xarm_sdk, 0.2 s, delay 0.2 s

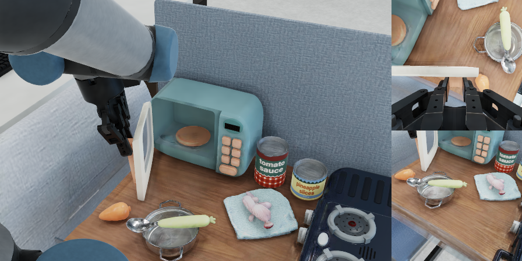R 338 173 126, 10 -23 -97, -92 -40 0, 20. Camera -264 -266 647, 75 36 -56, 44 -90 0
arm.set_servo_cartesian([338.1, 172.7, 126.5, -180.0, -14.5, -66.3])
arm.set_gripper_position(202)

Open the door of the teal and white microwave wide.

arm.set_servo_cartesian([336.2, 190.6, 128.2, -179.9, -15.0, -73.8])
arm.set_gripper_position(3)
